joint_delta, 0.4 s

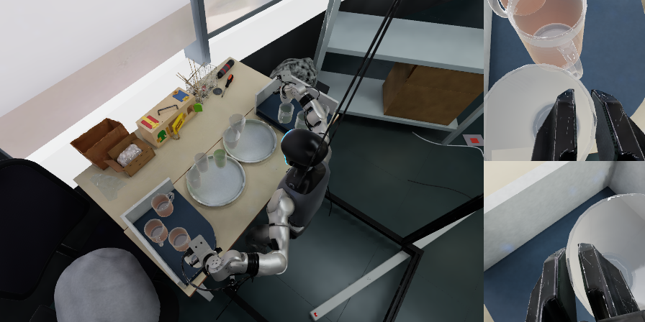R joints -67 -70 26 40 69 60 -20, 383 -408 164, 62 -45 -64, -43 -88 20, 8. L joints 54 61 81 -1 -39 41 -70, 130 417 173, 74 -8 -67, -14 -99 -4, 11. Camera -148 498 1164, 34 -39 -85, -76 -65 0

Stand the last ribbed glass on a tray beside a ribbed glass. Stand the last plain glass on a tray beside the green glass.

R517499495415532520505492 L501438565255407665581489
